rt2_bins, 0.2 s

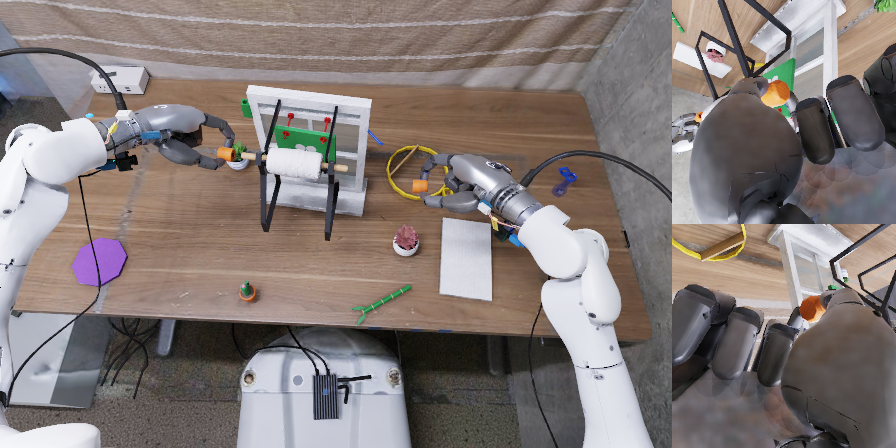R 499 -204 263, 12 67 -73, -99 17 -1, 22, tips -34 -150 231, -31 -178 232, -14 -149 135, 6 -152 126, 27 -155 120. L 541 172 302, -8 -50 -86, 99 -11 -2, 22, tips -39 151 230, -40 180 230, -9 138 133, 10 140 129, 36 142 125. Camera 72 -47 947, 45 1 -89, 2 -100 0

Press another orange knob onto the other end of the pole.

0 130 166 141 144 125 131 255 128 128 128 128 128 128 128 128 128 128 128 128 128 128 128 128 128 128 128 128 128 255 128 128 128 128 128 128 128 128 128 128 128 128 128 128 128
